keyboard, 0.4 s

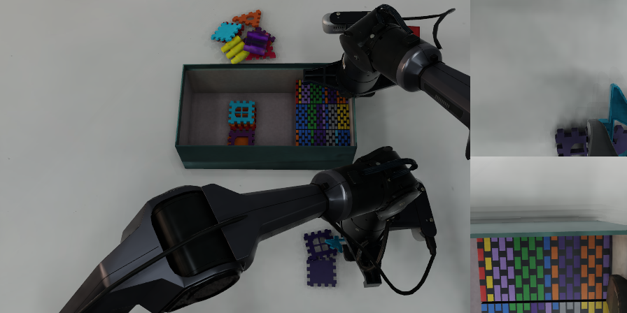R 130 779 456, 1 97 24, 100 0 -5, 2. L 112 811 202, -7 99 -7, 9 -7 -99, 31. Camera 856, -8 91 40, 100 8 0

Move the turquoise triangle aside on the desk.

R> x2 L> d25 f3 s51 i3 e8 l5 x6
